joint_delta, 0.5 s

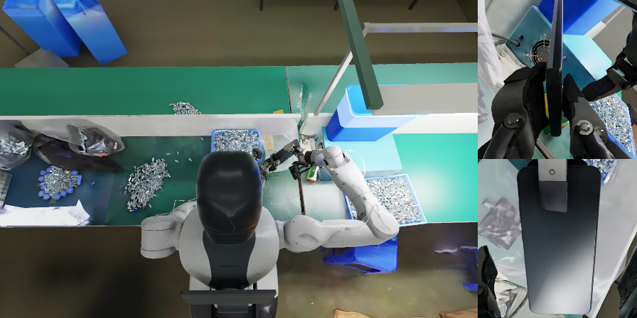R joints 6 -1 -11 -106 -113 -28 -40, 405 -295 242, 35 66 -67, 52 45 72, 108. L joints 62 -94 -28 -74 33 -2 11, 400 -253 215, 58 -81 8, -63 -39 67, 9. Camera -45 -31 1319, 37 0 -93, -1 -100 0

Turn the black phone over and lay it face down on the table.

R498492498503499501508501 L504495492503492488503491
